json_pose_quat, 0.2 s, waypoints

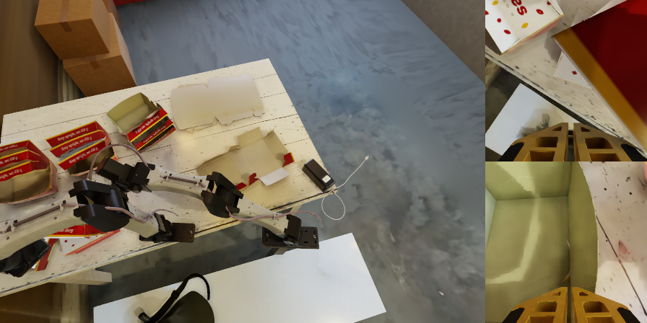R 93 426 126, -12 72 -68, 99 3 -14, 2. L -103 522 221, 25 21 -95, 80 -59 9, 2. Camera -195 -41 989, 46 0 -89, 3 -100 2
{"right": {"position": [0.093, 0.426, 0.126], "rotation": [0.328, -0.659, -0.638, -0.226], "gripper": 0.002}, "left": {"position": [-0.103, 0.522, 0.221], "rotation": [0.034, -0.877, -0.451, -0.162], "gripper": 0.002}}

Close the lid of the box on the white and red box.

{"right": {"gripper": 0.000}, "left": {"position": [-0.065, 0.522, 0.237], "rotation": [0.043, -0.872, -0.457, -0.170], "gripper": 0.001}}
